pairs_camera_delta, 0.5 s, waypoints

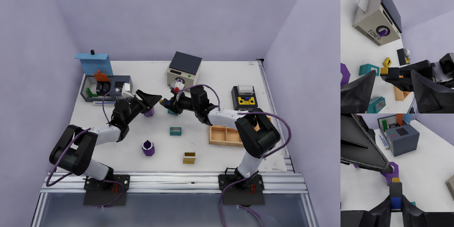R -14 -45 967, -87 -21 45, 42 -79 45, 20. L -70 -68 939, 58 -67 47, 43 -25 -87, 71. Camera 957, -1 -47 -88

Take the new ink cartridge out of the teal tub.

R: position x=-35 y=+89 z=+0 rotation rx=-9.5 ry=+19.0 rz=-6.2 grip=-20 | L: position x=-160 y=-35 z=+18 rotation rx=-8.4 ry=-21.3 rz=-11.6 grip=+1
